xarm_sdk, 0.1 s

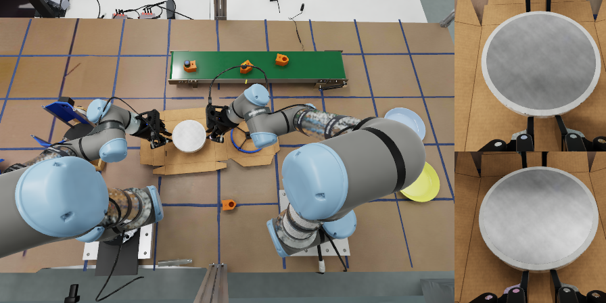R 350 31 58, -4 53 -85, 100 7 0, 24. L 337 196 57, 5 -54 -84, -100 -8 -1, 25. Camera -30 -29 987, 31 -1 -95, -1 -100 1
right.set_servo_cartesian([350.5, 30.9, 57.6, -179.7, -32.1, 93.9])
right.set_gripper_position(234)
left.set_servo_cartesian([337.1, 196.4, 57.1, -179.6, -32.7, -85.8])
left.set_gripper_position(239)

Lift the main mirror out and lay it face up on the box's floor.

right.set_servo_cartesian([350.5, 34.6, 43.7, -180.0, -32.7, 94.3])
right.set_gripper_position(233)
left.set_servo_cartesian([336.2, 193.5, 40.4, -179.8, -33.3, -85.8])
left.set_gripper_position(233)
